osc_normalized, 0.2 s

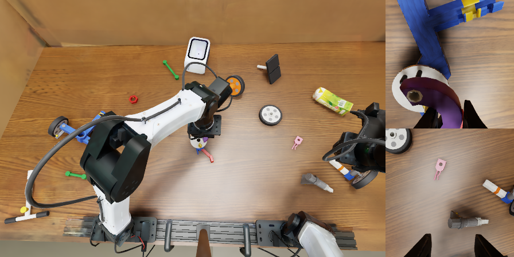R 199 -340 229, 32 -8 -94, -26 -97 -1, 38. L 302 -2 69, 1 -7 -100, -7 -100 7, 19. Camera 42 6 748, 38 5 -92, 2 -100 -5

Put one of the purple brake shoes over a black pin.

[0.000, 0.000, 0.000, 0.000, 0.000, 0.000, 0.23, 0.001, 0.000, -0.017, 0.001, -0.004, 0.002, 1.00]
